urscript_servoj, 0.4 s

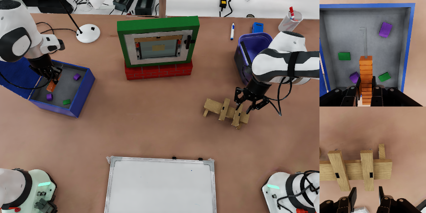R joints 34 1 -16 -145 21 125 26, 325 -364 116, -39 16 -91, -38 -93 0, 44. L joints -27 -3 17 -140 5 127 1, 426 468 165, -17 5 -98, -24 -97 -1, 20. Camera 0 2 927, 38 0 -93, 1 -100 1
servoj([0.5969, 0.0231, -0.2790, -2.5357, 0.3618, 2.1826, 0.4471]) # right
rq_move(129) # right
servoj([-0.4743, -0.0499, 0.3018, -2.4361, 0.0839, 2.2162, 0.0141]) # left
rq_move(197) # left

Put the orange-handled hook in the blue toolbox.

servoj([0.6087, 0.1262, -0.2734, -2.5343, 0.4223, 2.2665, 0.3887]) # right
rq_move(128) # right
servoj([-0.4707, 0.0790, 0.2995, -2.4302, 0.0318, 2.3346, 0.0589]) # left
rq_move(255) # left
